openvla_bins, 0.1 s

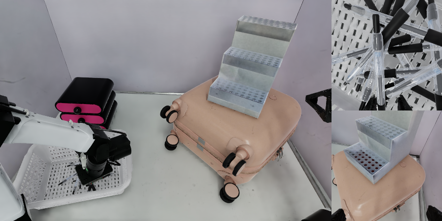R 371 -32 442, -16 -24 96, 98 -14 13, 91. L -262 242 695, -36 60 71, 76 -26 60, 24. Camera 685, 2 -76 -65

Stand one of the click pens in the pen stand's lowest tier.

128 128 128 128 128 128 253 128 128 128 128 128 128 64
